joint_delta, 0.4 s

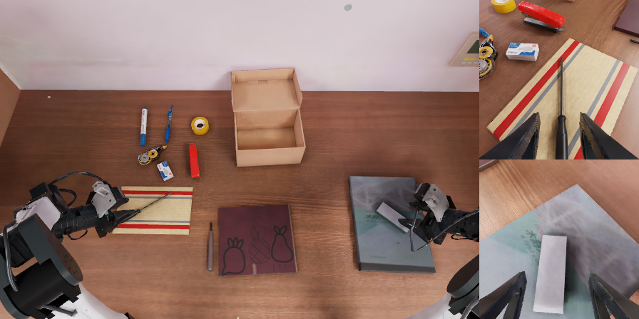R joints -44 112 73 -57 -44 -99, 317 -388 81, 42 56 -71, 80 -60 0, 57. L joints 37 112 64 -46 52 96, 329 336 62, 45 -66 -60, -82 -57 0, 36. Camera 28 17 921, 46 3 -89, 2 -100 -2

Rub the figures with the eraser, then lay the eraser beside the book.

R506478481504512506501 L500500500500500500501
